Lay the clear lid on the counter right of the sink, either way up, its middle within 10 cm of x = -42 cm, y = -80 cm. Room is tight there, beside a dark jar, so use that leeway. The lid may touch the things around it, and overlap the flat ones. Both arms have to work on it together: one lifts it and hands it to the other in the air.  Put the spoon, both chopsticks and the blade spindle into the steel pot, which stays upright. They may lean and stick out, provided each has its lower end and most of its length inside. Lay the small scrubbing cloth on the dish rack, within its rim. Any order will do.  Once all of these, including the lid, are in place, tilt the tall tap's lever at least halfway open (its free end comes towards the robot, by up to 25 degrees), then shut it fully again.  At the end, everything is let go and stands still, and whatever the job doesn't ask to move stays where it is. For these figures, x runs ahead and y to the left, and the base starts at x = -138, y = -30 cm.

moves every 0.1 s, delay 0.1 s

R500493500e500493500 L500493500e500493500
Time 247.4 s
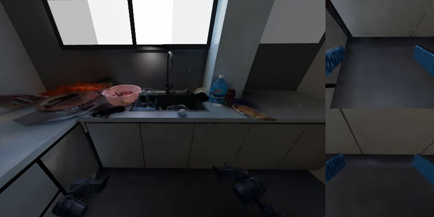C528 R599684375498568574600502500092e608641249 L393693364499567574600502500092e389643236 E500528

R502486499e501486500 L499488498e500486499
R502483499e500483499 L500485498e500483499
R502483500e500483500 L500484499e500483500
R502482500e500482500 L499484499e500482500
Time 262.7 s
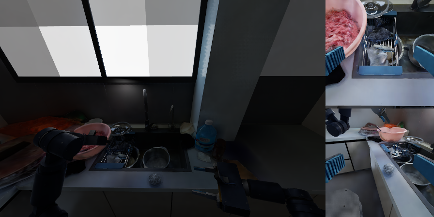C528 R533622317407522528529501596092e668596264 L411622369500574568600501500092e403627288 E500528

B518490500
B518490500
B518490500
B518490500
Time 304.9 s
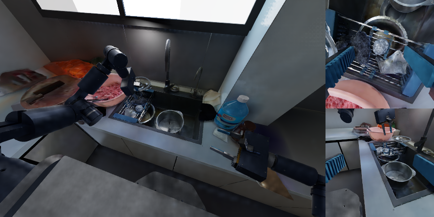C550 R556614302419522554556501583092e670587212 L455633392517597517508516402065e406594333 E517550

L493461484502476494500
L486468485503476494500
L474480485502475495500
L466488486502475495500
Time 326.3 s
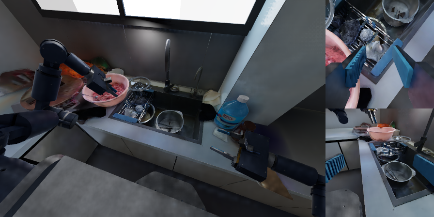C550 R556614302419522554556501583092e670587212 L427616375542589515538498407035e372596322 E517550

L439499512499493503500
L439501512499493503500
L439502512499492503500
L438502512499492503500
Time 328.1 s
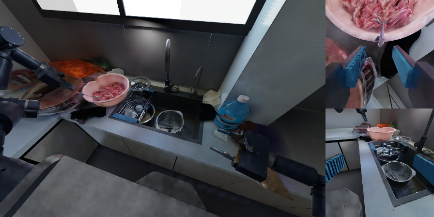C550 R556614302419522554556501583092e670587212 L353620390527594521560501420035e350576314 E517550

L507520505499506500500
L507521505499504500500
L507519504
L505515502
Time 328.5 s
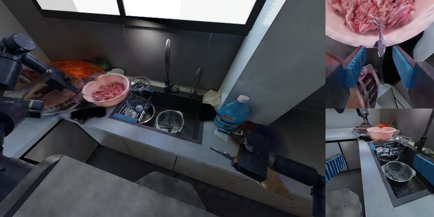C550 R556614302419522554556501583092e670587212 L356628392529594518553500415035e353577316 E517550

L503512502
L501506501
hold
hold
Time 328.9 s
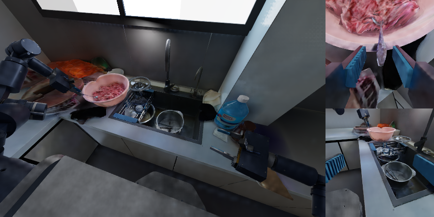C550 R556614302419522554556501583092e670587212 L357632393528594518553500415035e353579316 E517550

hold
L500500500500500500465
L500500500500500500465
L500500500500500500485
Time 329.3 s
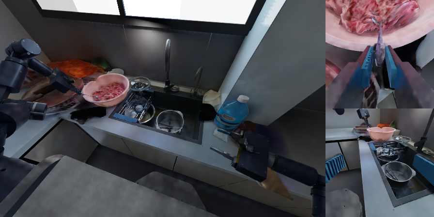C550 R556614302419522554556501583092e670587212 L357632392528594518553500415014e353579316 E517550

L500500500500500500489
L500500500500500500489
L500500500500500500489
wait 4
L499492499
L498483498
L503475499504500494490
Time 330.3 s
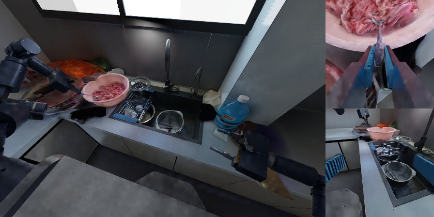C550 R556614302419522554556501583092e670587212 L357630392529594518553500415012e353579315 E517550

L507470500508499488490
L514471500511499483490
L519473500513500480490
L529482497509502486490
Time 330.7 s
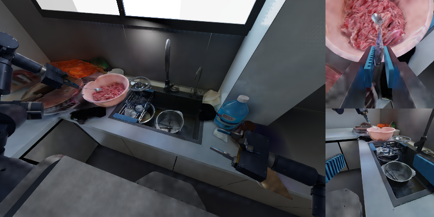C550 R556614302419522554556501583092e670587212 L362617393547583530554501416012e351581312 E517550

L539488495505503492490
L550495493502505496490
L557500492500506500490
L559501492500506501490
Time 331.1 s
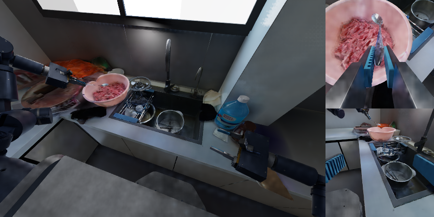C550 R556614302419522554556501583092e670587212 L380612391557575534550501413012e355591311 E517550

L559501491500506501490
L559501491500506501490
L559500492500507501490
L560500492500507501490
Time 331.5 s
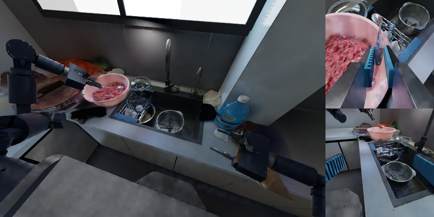C550 R556614302419522554556501583092e670587212 L407613387559576527541501409012e364599314 E517550

L560500491500506500490
L559500491500506500490
L558501492500506501490
L557505492500506501490
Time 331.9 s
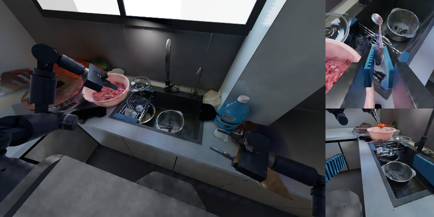C550 R556614302419522554556501583092e670587212 L433614383560577521533501406012e374602319 E517550

L555508492500506501490
L553514492500507501490
L552518492500507501490
L549523492500507502490
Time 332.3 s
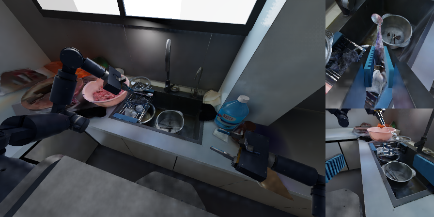C550 R556614302419522554556501583092e670587212 L454617380561578516525501403012e385604322 E517550

L547526491500509503490
L545532491499509503490
L544536492500509503490
L543539492500509503490
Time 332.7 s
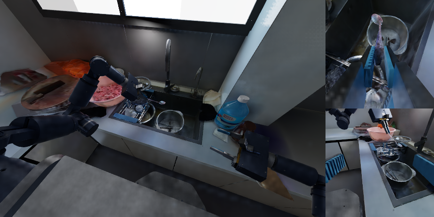C550 R556614302419522554556501583092e670587212 L477631376559581507510502401012e398607324 E517550

L542541492499508503490
L542541492500508503490
L541541492500509503490
L533533493499507503490
